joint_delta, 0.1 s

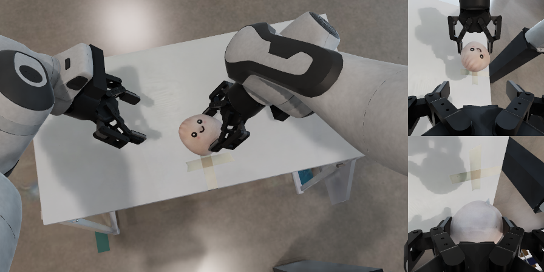R joints 15 13 0 -133 57 125 23, 433 3 130, -23 64 -73, -95 0 30, 72. L joints 42 5 -38 -128 -38 109 62, 461 139 229, -23 -64 -73, -96 0 30, 85. Camera 201 65 1002, 25 -5 -97, -22 -98 0

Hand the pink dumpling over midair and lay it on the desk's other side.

R500500500500500500500460 L501502501499502504501500
